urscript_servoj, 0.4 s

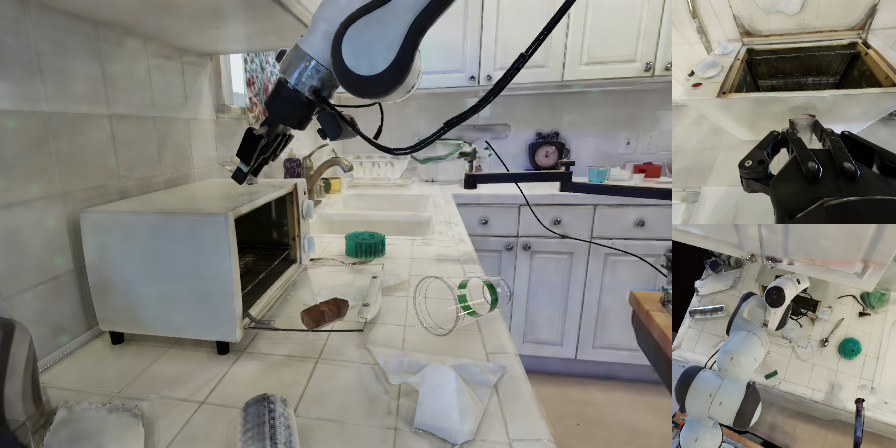R joints -6 26 7 -109 -1 175 -4, 780 9 232, 63 4 -77, -6 100 -1, 38. Camera 420 588 301, 32 -92 -23, -95 -32 -3
servoj([-0.1064, 0.4460, 0.1215, -1.9088, -0.0139, 3.0507, -0.0665])
rq_move(146)

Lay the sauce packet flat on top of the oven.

servoj([-0.1087, 0.5194, 0.1291, -1.8334, -0.0115, 3.0662, -0.0740])
rq_move(255)
